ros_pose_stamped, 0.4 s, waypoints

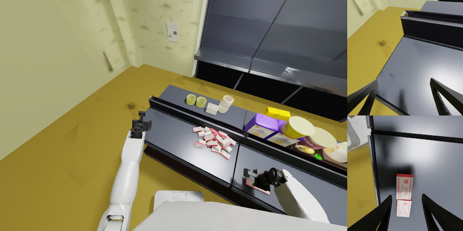R 237 -458 73, 0 0 -100, 93 -36 0, 50. L 605 294 178, 79 7 -61, -1 -99 -14, 89. Base. Camera 158 60 896, 58 1 -82, 2 -100 0
right_pose: {position: {x: 0.2365, y: -0.4580, z: 0.0729}, orientation: {x: 0.825, y: 0.565, z: 0.002, w: 0.000}}
right_gripper: {position: 0.0503}
left_pose: {position: {x: 0.6053, y: 0.2938, z: 0.1781}, orientation: {x: -0.897, y: 0.037, z: -0.437, w: 0.059}}
left_gripper: {position: 0.0890}
base: {forward: 0.0000, left: 0.0000, turn_left: 0.000}

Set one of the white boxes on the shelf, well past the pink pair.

right_pose: {position: {x: 0.3214, y: -0.4140, z: 0.1047}, orientation: {x: 0.690, y: 0.721, z: 0.052, w: 0.033}}
right_gripper: {position: 0.0544}
left_pose: {position: {x: 0.6053, y: 0.2938, z: 0.1782}, orientation: {x: -0.897, y: 0.037, z: -0.437, w: 0.059}}
left_gripper: {position: 0.0888}
